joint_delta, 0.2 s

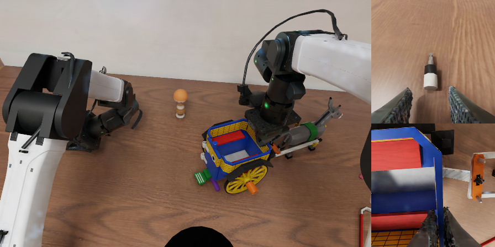R joints 14 115 97 -72 0 -14, 372 -160 124, 1 0 -100, 45 -89 1, 5. L joints -4 142 99 -67 -57 -116, 400 357 25, -11 85 -51, 99 15 3, 36. Camera -25 2 567, 70 4 -71, 9 -100 3

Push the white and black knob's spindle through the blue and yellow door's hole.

R500500500500500500496 L522501489522495527501
